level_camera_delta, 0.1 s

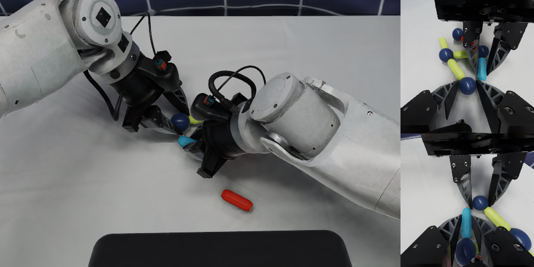R -24 833 414, -57 79 24, 40 1 92, 18. L -53 830 458, 52 83 -19, -35 0 -94, 34. Camera 854, -2 89 46, 100 2 0

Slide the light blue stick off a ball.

R503498503501490499487 L500500500500500500488
